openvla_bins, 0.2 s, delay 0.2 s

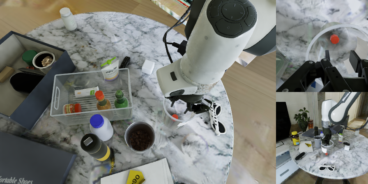R 131 46 554, 0 45 89, 86 46 -23, 42. Camera 630, 0 -46 -89

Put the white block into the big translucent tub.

126 115 111 128 128 128 120
